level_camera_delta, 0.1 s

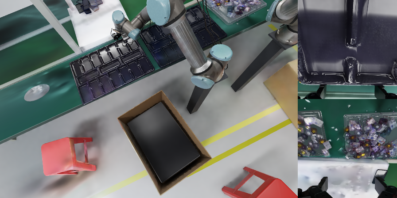R 777 494 1158, -18 88 45, -91 3 -42, 87. L -315 913 914, -19 91 37, -89 0 -45, 88. Camera 918, -10 92 37, 99 11 0

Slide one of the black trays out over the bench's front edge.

L503501495500500500500
